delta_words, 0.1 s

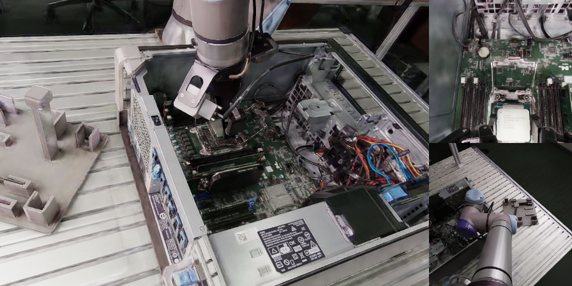R 107 427 433, 24 96 10, 38 0 -92, 42. Camera 491, 16 74 66, 98 -21 0

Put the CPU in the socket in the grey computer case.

R down 6 tipaway 0 close 11
